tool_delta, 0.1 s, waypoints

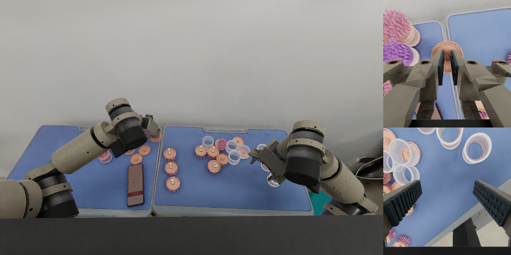R 250 619 271, 2 99 15, 64 11 -76, 71. L -154 624 430, 10 92 37, 98 -2 -19, 9. Base. Head 0 53. Camera 721, 0 80 60, 100 0 0

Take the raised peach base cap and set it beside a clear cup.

R490489497500495506501 L494516496494502510491 B500500500 E500499
